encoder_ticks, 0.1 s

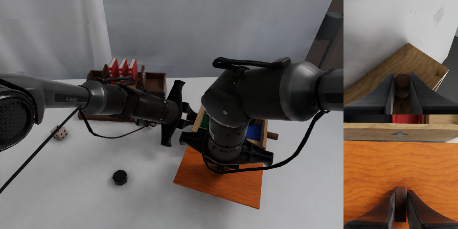R joints 23 106 -67 -17 52 68, 305 -106 86, 23 -10 -97, -33 -94 2, 12. L joints -20 135 -90 -85 24 -13, 476 -52 54, 42 -67 -61, 67 -22 71, 16. Camera 16 -10 485, 74 1 -67, 1 -100 -1
2315,3250,1286,1855,2640,2826,12,1815,3581,1025,1078,2322,1905,16

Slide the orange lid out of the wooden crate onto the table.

2331,3208,1388,1837,2585,2864,0,1817,3576,1029,1082,2328,1907,32
